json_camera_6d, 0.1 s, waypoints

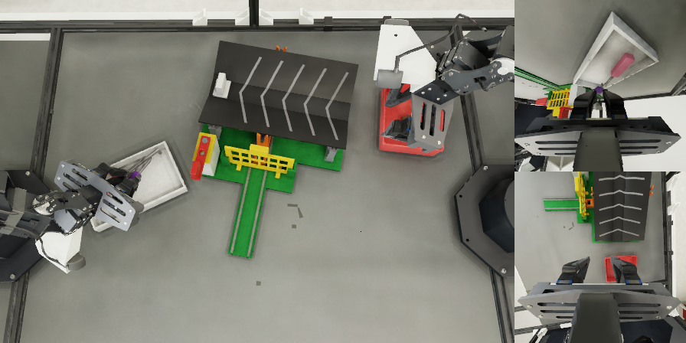R 206 -82 650, -33 22 92, 20 -94 29, 49. L -222 13 747, 33 -22 92, -84 -51 18, 15. Camera 780, 0 -30 -95
{"right": {"position": [0.206, -0.082, 0.650], "rotation": [-0.922, -0.281, -0.267, 0.201, -0.935, 0.292], "gripper": 0.049}, "left": {"position": [-0.222, 0.013, 0.747], "rotation": [-0.430, 0.833, 0.347, -0.842, -0.509, 0.178], "gripper": 0.015}}

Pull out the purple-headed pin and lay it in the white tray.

{"right": {"position": [0.206, -0.083, 0.650], "rotation": [-0.922, -0.286, -0.262, 0.205, -0.932, 0.297], "gripper": 0.050}, "left": {"position": [-0.222, 0.022, 0.774], "rotation": [-0.455, 0.814, 0.361, -0.826, -0.537, 0.172], "gripper": 0.000}}
